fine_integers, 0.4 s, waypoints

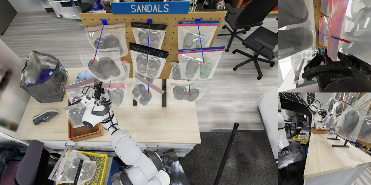R 729 90 444, 88 -41 -25, -28 -2 -96, 44. Camera 10 -1 1447, 48 -12 -87, -35 -94 -6
72945,9040,44442,-12508,16979,-14281,4438

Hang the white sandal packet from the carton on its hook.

75515,8227,44434,-12715,16800,-14321,448
